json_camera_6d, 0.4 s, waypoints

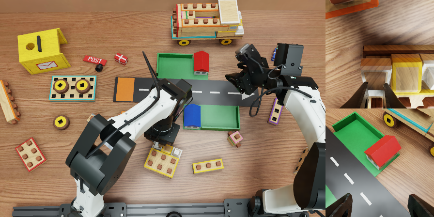R 225 -115 853, -52 -27 81, 72 -65 25, 58. L -15 109 864, -10 60 79, 93 35 -14, 17. Camera 908, 1 -34 -94
{"right": {"position": [0.225, -0.115, 0.853], "rotation": [-0.456, -0.713, -0.533, 0.721, -0.646, 0.248], "gripper": 0.058}, "left": {"position": [-0.015, 0.109, 0.864], "rotation": [0.363, -0.718, 0.594, 0.926, 0.349, -0.144], "gripper": 0.017}}

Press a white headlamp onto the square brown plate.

{"right": {"position": [0.225, -0.115, 0.853], "rotation": [-0.455, -0.712, -0.534, 0.721, -0.647, 0.249], "gripper": 0.058}, "left": {"position": [-0.017, 0.114, 0.879], "rotation": [0.350, -0.704, 0.618, 0.928, 0.352, -0.125], "gripper": 0.003}}
